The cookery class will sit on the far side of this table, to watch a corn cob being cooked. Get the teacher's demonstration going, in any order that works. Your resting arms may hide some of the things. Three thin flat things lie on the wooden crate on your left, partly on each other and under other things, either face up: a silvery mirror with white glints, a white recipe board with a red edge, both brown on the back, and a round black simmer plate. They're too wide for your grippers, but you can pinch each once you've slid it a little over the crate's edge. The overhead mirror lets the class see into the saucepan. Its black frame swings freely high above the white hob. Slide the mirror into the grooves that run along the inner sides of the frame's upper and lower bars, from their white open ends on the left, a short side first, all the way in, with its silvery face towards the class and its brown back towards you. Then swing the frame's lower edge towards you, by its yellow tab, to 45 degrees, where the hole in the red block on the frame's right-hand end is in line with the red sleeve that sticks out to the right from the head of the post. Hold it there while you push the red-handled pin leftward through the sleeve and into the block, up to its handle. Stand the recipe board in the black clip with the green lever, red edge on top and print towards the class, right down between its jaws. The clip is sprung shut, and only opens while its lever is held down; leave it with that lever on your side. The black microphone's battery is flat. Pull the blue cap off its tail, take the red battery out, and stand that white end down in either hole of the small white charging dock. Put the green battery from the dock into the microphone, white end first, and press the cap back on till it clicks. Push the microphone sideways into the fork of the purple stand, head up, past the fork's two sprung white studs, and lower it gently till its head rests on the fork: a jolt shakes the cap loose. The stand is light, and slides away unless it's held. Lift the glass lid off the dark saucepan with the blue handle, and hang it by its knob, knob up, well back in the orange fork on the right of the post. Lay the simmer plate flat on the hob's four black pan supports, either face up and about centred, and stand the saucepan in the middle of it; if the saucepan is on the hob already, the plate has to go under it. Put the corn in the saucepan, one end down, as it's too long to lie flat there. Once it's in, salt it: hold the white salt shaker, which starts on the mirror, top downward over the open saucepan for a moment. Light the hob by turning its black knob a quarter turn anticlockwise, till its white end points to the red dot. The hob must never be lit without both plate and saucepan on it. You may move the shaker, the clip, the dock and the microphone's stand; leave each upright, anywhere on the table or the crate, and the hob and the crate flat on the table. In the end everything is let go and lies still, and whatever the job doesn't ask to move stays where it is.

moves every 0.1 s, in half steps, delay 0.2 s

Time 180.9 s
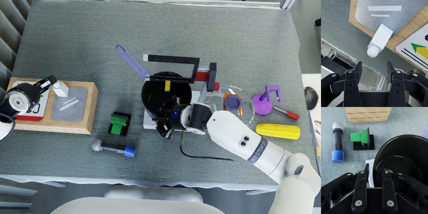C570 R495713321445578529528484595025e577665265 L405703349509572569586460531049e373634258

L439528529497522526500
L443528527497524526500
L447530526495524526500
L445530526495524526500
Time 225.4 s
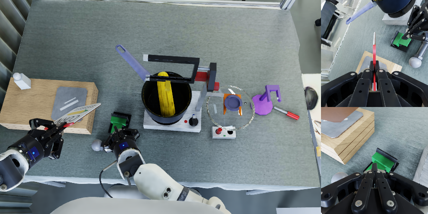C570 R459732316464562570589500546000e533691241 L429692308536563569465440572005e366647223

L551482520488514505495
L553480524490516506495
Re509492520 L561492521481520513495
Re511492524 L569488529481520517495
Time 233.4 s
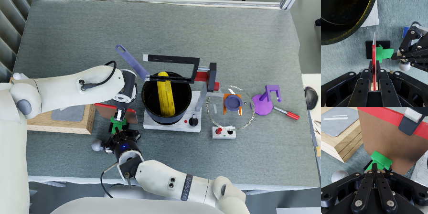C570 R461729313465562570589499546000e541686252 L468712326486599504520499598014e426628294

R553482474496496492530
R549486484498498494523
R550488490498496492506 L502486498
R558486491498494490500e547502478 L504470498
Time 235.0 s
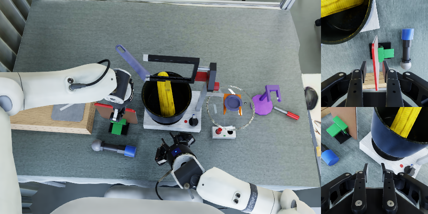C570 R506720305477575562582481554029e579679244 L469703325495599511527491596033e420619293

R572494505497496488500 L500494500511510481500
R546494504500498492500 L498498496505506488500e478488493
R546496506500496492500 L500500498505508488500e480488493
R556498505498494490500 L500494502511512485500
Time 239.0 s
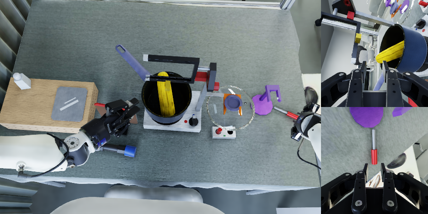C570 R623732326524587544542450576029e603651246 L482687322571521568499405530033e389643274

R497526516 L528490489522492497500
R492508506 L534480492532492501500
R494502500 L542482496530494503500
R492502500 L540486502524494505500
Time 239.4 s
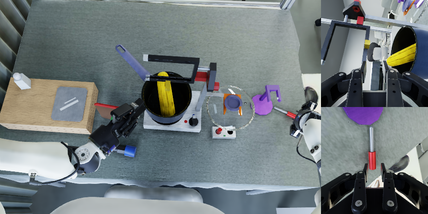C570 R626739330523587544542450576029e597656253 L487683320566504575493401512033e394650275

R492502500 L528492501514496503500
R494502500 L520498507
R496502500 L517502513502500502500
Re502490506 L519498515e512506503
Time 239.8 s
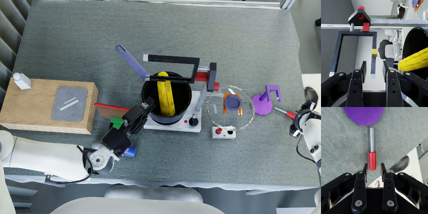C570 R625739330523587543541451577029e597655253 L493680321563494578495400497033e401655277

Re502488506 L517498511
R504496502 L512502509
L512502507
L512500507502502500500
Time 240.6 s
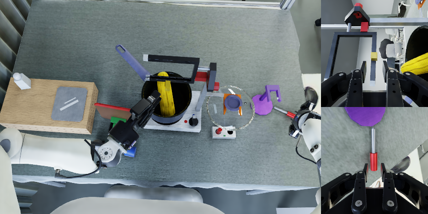C570 R625740330523587543541451577029e597654254 L498680326562493578496400495033e405656279

hold
hold
hold
hold
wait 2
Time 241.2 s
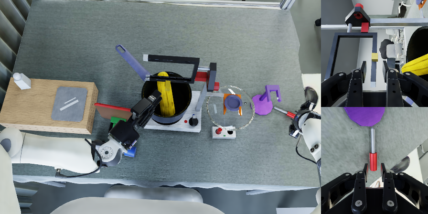C570 R625739330523587543541451577029e597654254 L498680326563493578496400494033e405656279

hold
R502510506 L511500514
R504518510500502498500 L521498525
R500516508 L517494521
R498512508 L513496517
R502512506 L513498517
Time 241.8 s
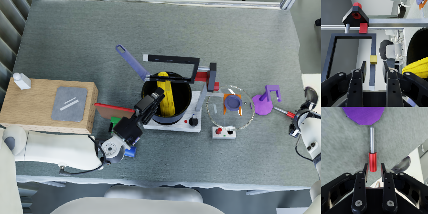C570 R626741331524587543542451576029e594656256 L501680329563493577496400495033e408656280

R500512506 L513496517
R500510504 L511496516
R500506504 L506498510
R500510504 L504498504
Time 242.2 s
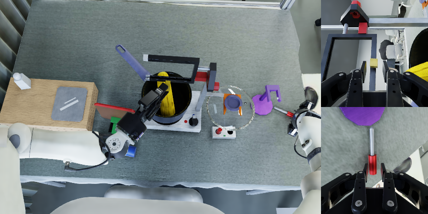C570 R626743332524587543542450576029e590658259 L503679332563493577496400495033e410656282

R502512504
R498510504
R498506500498502500495
R496504498500502500495
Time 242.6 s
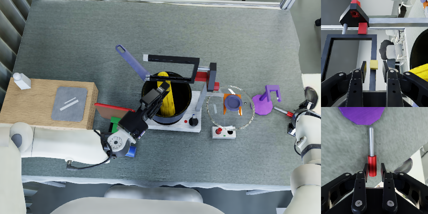C570 R627745333524587543542450576029e586659263 L504679332563493577496400495033e411656282

R498504496500500500495
R500506492
R502506494498500500492 L500500502502500502495
R502506494498500500495 L500500500502500502495
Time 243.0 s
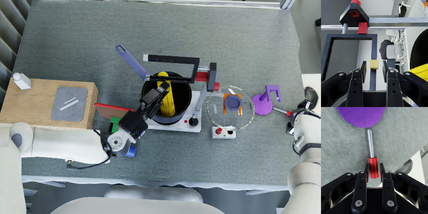C570 R626745334524587544542450576024e585660263 L504679333563493577496400495033e411656282

R498504498498500500492 L500500500500500500492
R498502498500500500492 L500502500500500500492
R498502498500500500495 L500500500500500500492
R500504496498500500492 L500500500500500500492
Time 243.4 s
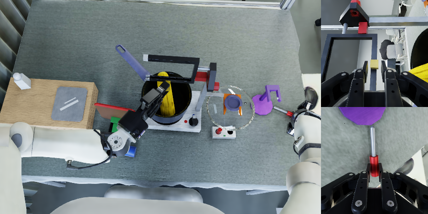C570 R626746333524587543542450576018e584660264 L504679333563493577496400494026e411655282

R502504496498500500495 L500500500500500500492
R498502498498500500495 L500500500500500500492
R498502498500500500506 L500500500500500500493
L500500500500500500495
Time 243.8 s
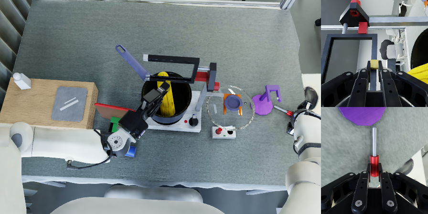C570 R626746333524587543542451576018e584660264 L504679333563493577496400494016e411655282

L500500500500500500495
L500500500500500500506
L500500500
hold
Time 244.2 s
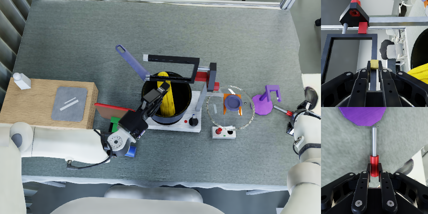C570 R626746333524587543542451576018e586660263 L504679333563493577496400494016e411655282

hold
R498488492 L498498492488500501500
R493474488 L497496484478500503500
R495450478 L499494482478500503500
R491438472 L499494486482500501500
R491434468 L499494486482500501500
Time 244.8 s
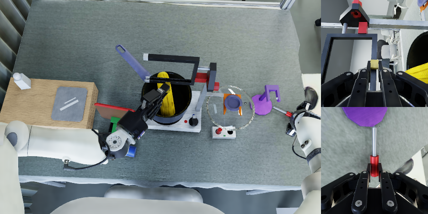C570 R624743331524587543542451577018e593657257 L504679331563501578497400504016e410653283

R481436477506498498500 L499494486482500503500
R471436485510496496500 L499492486482500503500
R467438487512494497500 L499492488484502501500
R462440494516492495500 L499492488484502501500
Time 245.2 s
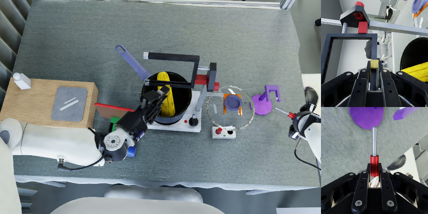C570 R620730326524586545541449576018e605649245 L503678328562513577498402518016e408650283

R458444498518492493500 L499492488482500501500
R452446500518490495500 L499492488482500503500
R454446502520490495500 L499490488484500503500
R454444504520490495500 L499490488484502501500
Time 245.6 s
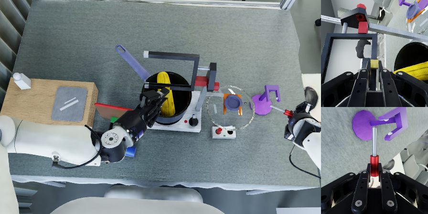C570 R611719325524580555534440572018e610643238 L503676326562523575499405530016e406647284

R452446502520490495500 L499490488482502501500
R452444504520492493500 L499488488482500501500
R452446502520492495500 L499488488484500503500
R450444504520490495500 L500488490484502503500
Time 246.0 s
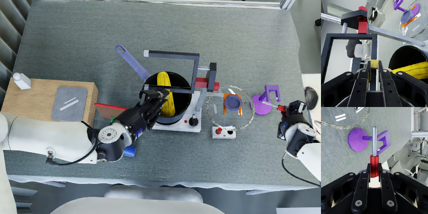C570 R601708325522570567527429565018e612640234 L503675324562533571499410543016e405643285

R452446502520490493500 L500488490484502501500
R450444502520490495500 L500488490484500501500
R450446500518490495500 L500488490482500501500
R452444502520490495500 L500488490482500501500
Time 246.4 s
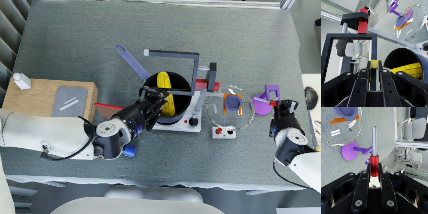C570 R590697325520559578519420556018e613638232 L503673322562543566500416554015e404640285

R450442504520490495500 L500486492484500501500
R450444504520492495500 L500486490484502503500
R448442504522490497500 L500492494490502502500
R446442504520490497500 L500496498
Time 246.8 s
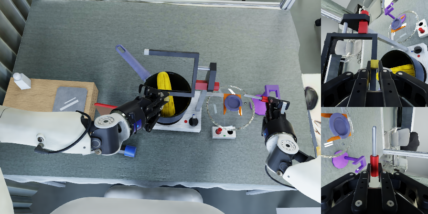C570 R580687325517548586512412547018e613638232 L503671320561551560501423564016e404637286

R452448504518492495500
R466464506514494497500
R474470503510494500500
R474470503510494498500
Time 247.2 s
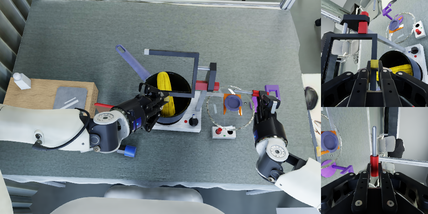C570 R570677325512537592506407536018e612639234 L503670320561553559502425566016e404635286

R474470503510496498500e496514502
R480476503510496500500e496514502
R484482501508496500500
R486486501
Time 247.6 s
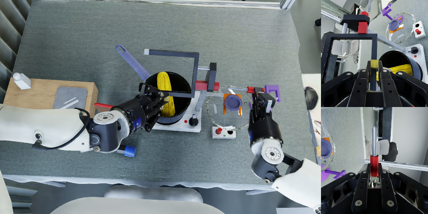C570 R566672325510531595504405530018e612640235 L503670320561554558502425566016e404635286

R488486503504498500500
R488484503506498500500
R488482503506498500500
R488484503506498500500
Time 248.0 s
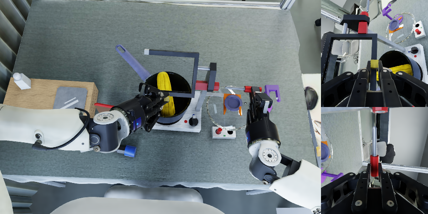C570 R563670325508528596503404528018e611642235 L503670320561554558502425566016e404635286

R494488504
R498492502
R498494502
R498494502
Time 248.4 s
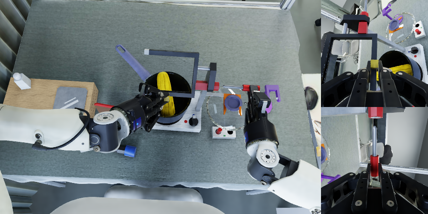C570 R562668325507526596502403526018e611642236 L503670320561554558502425566016e404635286

R500494502
R500494502
R500496502
hold
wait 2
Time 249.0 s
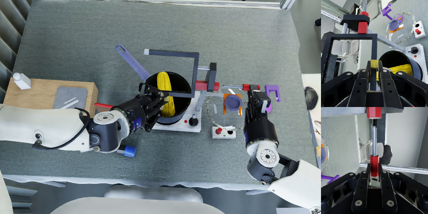C570 R562667325507525597502403525018e611642236 L503670320561554558502425566016e404635286

hold
R494500498
R486498495
R480500495
R480500499
R478502501
R476500501
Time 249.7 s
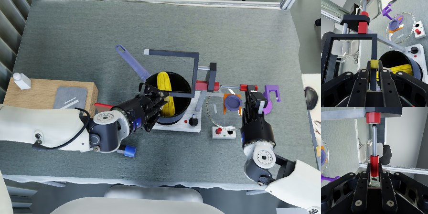C570 R559667325508525597502403525018e610644237 L503670320561554558502425566016e404635286

R476500501
R476498501
R478500501
R476500501
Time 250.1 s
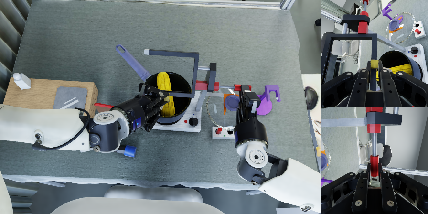C570 R555667325508525597502403525018e608646240 L503670320561554558502425566016e404635286

R476500501
R476500501
R478500501
R480500501
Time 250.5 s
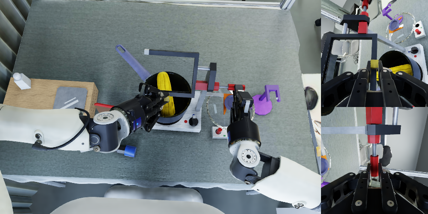C570 R551667325508525597502403525018e606649243 L503670320561554558502425566016e404635286

R488500501
R488500501
R486500501
R488500501
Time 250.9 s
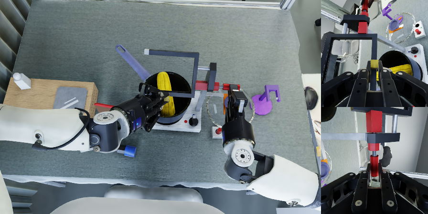C570 R548667326508525597502403525018e604651245 L503670320561554558502425566016e404635286

R488500501
R486500503
R488500503
R496500500e496512496
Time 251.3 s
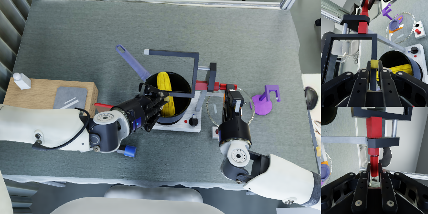C570 R545667326508525597502403525018e602653247 L503670320561554558502425566016e404635286

Re498510494
hold
hold
hold
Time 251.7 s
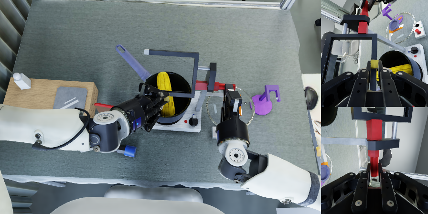C570 R545667326508525597502403525018e601654247 L503670320561554558502425566016e404635286

hold
R496500500500498500517 L500500500500500500517
R498500500500498500516 L500500500500500500517
R502500500498500498512 L500500502500498500511
hold
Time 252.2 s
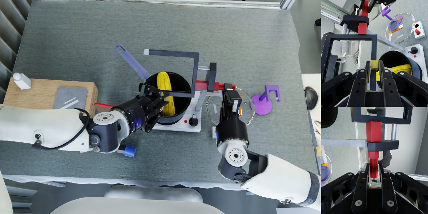C570 R544667326507525597502403525026e601654247 L503670320561554558502425566025e404635286

hold
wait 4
R499494474 L481486483
R498486448 L465470468
R496494450500500502500 L463472474
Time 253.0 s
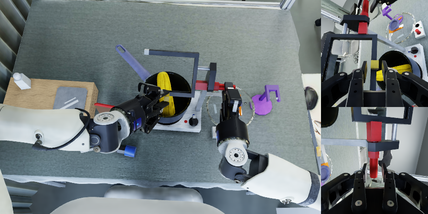C570 R544666325507525597501403525033e601654247 L502670319561554558502425567031e404635286

R498504464 L471482483500498498500
R503516478496502506495 L476494493498494496518
R505524484494502508495e501518474 L476502501498492496518
R510548494493506516492e498528466 L463520514492484492512
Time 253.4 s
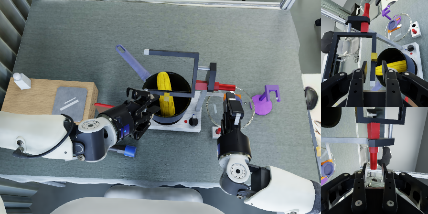C570 R544665317507525597503403525033e603655244 L496665314561553559500426567034e398633283

R512570499491508524494 L449532522488476491500
R508550500493506516500 L465524516492484494500
R486544501495506516500 L469524515492484494500
R464552504497506524500 L461528522490480490500
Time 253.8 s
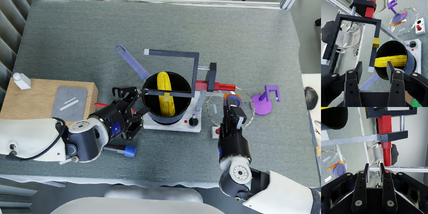C570 R546674316508530595515405528025e602659239 L489668317556553563489429570049e393635280

R460556500495504524500 L459530520490480490500
R454550498495506524500e452562490 L457530520490480490500
R444546499497508526500e440570491 L455532522490478490500
R446542496497508524500 L457530520490478492500
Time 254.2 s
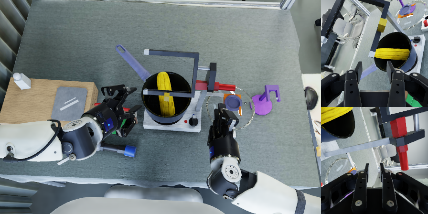C570 R541683317507533594531409529025e597667238 L482673321551554567475435572049e389638276

R458540496495510524500 L455532522488478491500
R466542496491514528500 L447536526487474487500
R478530495493510520500 L459528520492480492500
R486526497493510520500e465532478 L461530518490480492500
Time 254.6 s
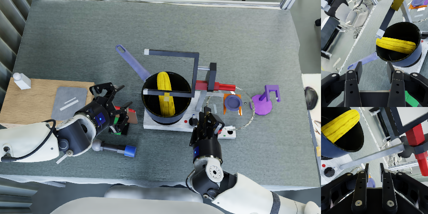C570 R532691317508536593548417528025e586677237 L473679326544556570459443571049e386641272

R488532497491516526500e461534472 L451532524487476489500
R490530492493512520500 L459528518492482492500
R494526492493512518500 L459528520492480492500
R496530494491516524500 L451534526487474489500
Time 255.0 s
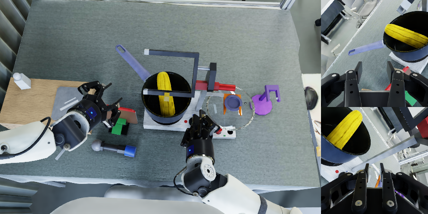C570 R529696317510542590563427527025e579683234 L464685330537558572445451568049e384644269

R496524494491512518500 L461526520490480492500
R498524494491512518500e473518477 L461526518492482492500
R500528496491516524500e467522471 L451534524489476488500
R498526492493512520500 L459528518492480492500
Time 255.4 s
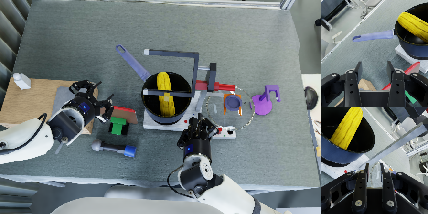C570 R528700316512548587575438524025e575686232 L457690335530561573432460562049e383646266

R500524494493514518500 L461526518490480492500
R500528494489518525500 L451534524487476489500
R500522494491512518500 L461526520492482492500
R500522494493512518500 L461528518492480492500
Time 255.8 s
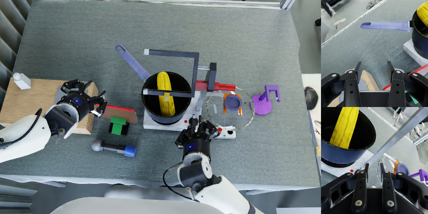C570 R528705315513555583586452518025e570689228 L448696339523565572421470553049e382648265

R500530494491516524500 L453532526489474488500
R500524494493512518500 L463528518492482492500
R500522494493512518500e473512481 L463526518492482490500
R500528494489516525500e467512479 L453534524487476489500
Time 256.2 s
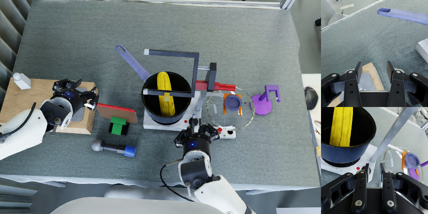C570 R529710314512561578593466512025e566691226 L439702344516569571412478541049e382650263

R498524492491514518500 L463526520492480492500
R500522494493514518500 L467526520492482490500
R500528494491516524500 L455534524487476489500
R502522496493512518500 L463526518492482492500
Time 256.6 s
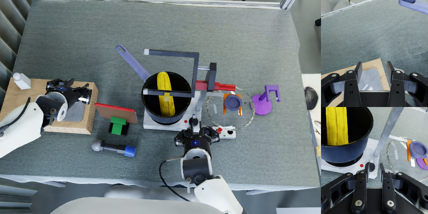C570 R529714314510567574598480505025e562693223 L431707348511573568405487529049e383652263

R500522500493510514500 L471528517492484492500
R500526502493512514500 L467534522492482490500
R500526504495510514500 L467532522492482492500
R500516502496506508500 L480520511496490496500
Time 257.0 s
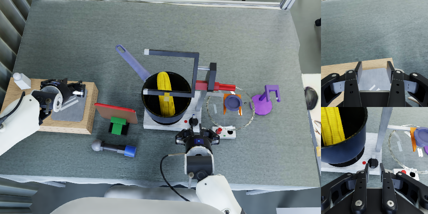C570 R529719314507572569600493497025e559693222 L423713352506577564401495516049e386654264

R502518506 L494518510498496498500
R501520512 L499524512
R501518514500502502500 L499524512500498498500
R499514512 L498520508
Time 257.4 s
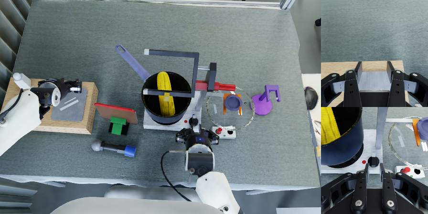C570 R529723315506574567600497493025e558694222 L419718355504578562400498509049e388656266

R498512510 L500516506
R498510510 L500514506498498498500
R498510510 L498514506
R498510508500500502500 L500512506
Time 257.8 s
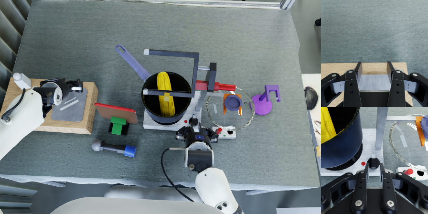C570 R529726317506574567600498492025e557694223 L419722357504579562400499508049e391658267

R500508508 L500510506
R500504504 L500506504
hold
hold
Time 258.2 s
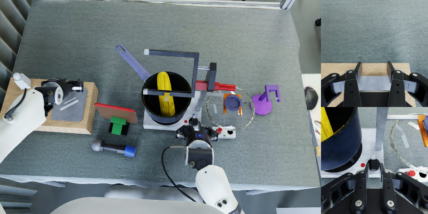C570 R529727319506574567600499492025e556694224 L418724358504579561400499507049e393659268

hold
R499512512 L504508502
R499524522 L504518502
R499528526 L504524500
R499528528498502502500 L502526498
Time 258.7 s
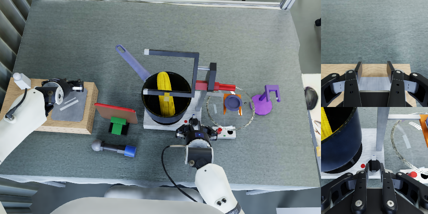C570 R529729320506574567600499493025e556694225 L419725359504579561400499507049e393660268

R501518516498502502495 L502516498
R500504506500500500495 L502510496
R500500500500500500492 L500500500500500500500
R500500500500500500492 L500500500
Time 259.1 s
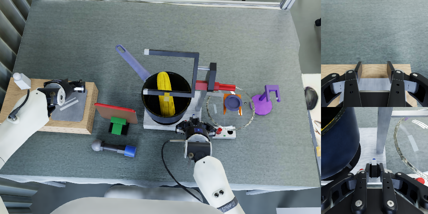C570 R529733324506574567600500492022e554694228 L419727359504578562400500507049e394661268

R500500500500500500492 L496502498
R500500500500500500493 L494504498
R500500500500500500494
R500500500500500500495
